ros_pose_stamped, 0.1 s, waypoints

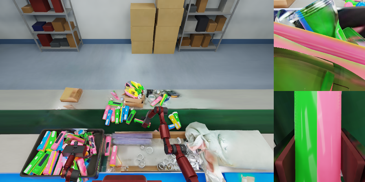R 666 -113 65, 14 32 -94, 92 -39 0, 30. L 465 430 130, 94 0 -35, -1 -100 -2, 92. Camera -55 -43 1267, 69 -1 -72, -1 -100 0
right_pose: {position: {x: 0.6656, y: -0.1134, z: 0.0653}, orientation: {x: -0.819, y: -0.545, z: -0.149, w: 0.099}}
right_gripper: {position: 0.0304}
left_pose: {position: {x: 0.4649, y: 0.4304, z: 0.1304}, orientation: {x: -0.821, y: 0.010, z: -0.570, w: 0.008}}
left_gripper: {position: 0.0918}

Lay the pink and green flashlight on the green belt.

right_pose: {position: {x: 0.6654, y: -0.1125, z: 0.0479}, orientation: {x: -0.819, y: -0.545, z: -0.150, w: 0.099}}
right_gripper: {position: 0.0208}
left_pose: {position: {x: 0.4649, y: 0.4301, z: 0.1300}, orientation: {x: -0.822, y: 0.010, z: -0.570, w: 0.007}}
left_gripper: {position: 0.0916}
